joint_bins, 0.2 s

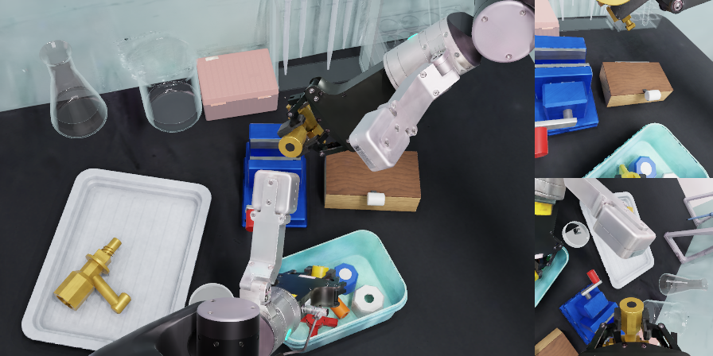R joints 95 34 -112 -61 28 -39 43, 537 -44 221, 5 73 -68, 56 54 63, 23. L joints -45 27 78 -96 -89 20 38, 436 -58 53, 53 -49 -69, -42 -86 29, 21. Camera 98 59 852, 52 -8 -85, -15 -99 0

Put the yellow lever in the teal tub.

126 128 127 130 121 123 124 35 128 128 128 128 128 128 128 123
